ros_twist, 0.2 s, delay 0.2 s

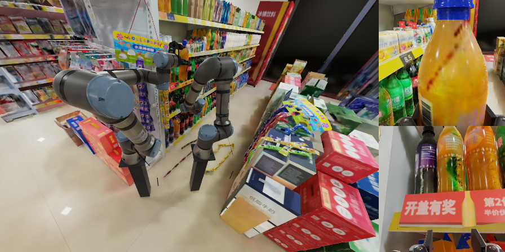R 507 -35 828, 45 81 38, 88 -48 0, 49. L 390 -114 1139, 84 -50 -19, -51 -86 0, 69. Camera -576 3 1346, 75 -17 -63, -14 -99 9

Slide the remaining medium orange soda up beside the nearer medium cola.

right_twist: {linear: {x: 0.006, y: 0.048, z: -0.028}, angular: {x: 0.00, y: 0.01, z: 0.11}}
right_gripper: {position: 0.050}
left_twist: {linear: {x: 0.000, y: 0.000, z: 0.000}, angular: {x: 0.00, y: 0.00, z: 0.00}}
left_gripper: {position: 0.029}
